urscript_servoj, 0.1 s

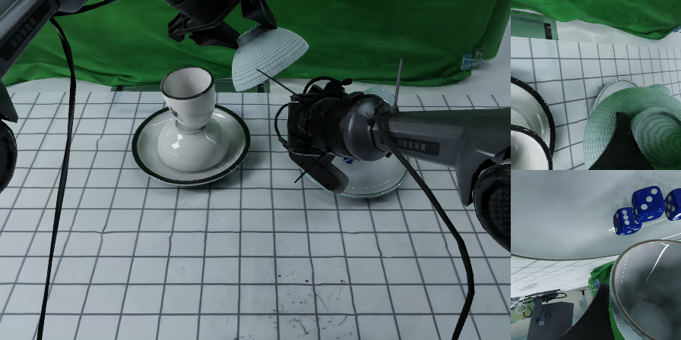R joints 34 134 -95 -74 49 -55, 520 -152 71, 69 -47 -55, 65 73 19, 72. L joints -18 134 -136 -28 61 -14, 535 21 210, 40 -60 -70, -13 -79 60, 49. Camera 20 13 505, 67 0 -74, 1 -100 1
servoj([0.5954, 2.3384, -1.6576, -1.2984, 0.8581, -0.9588]) # right
rq_move(68) # right
servoj([-0.3094, 2.3309, -2.3819, -0.4881, 1.0661, -0.2396]) # left
rq_move(129) # left

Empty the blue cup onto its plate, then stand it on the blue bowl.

servoj([0.6313, 2.3837, -1.6277, -1.4074, 0.9312, -0.8582]) # right
rq_move(173) # right
rq_move(237) # left
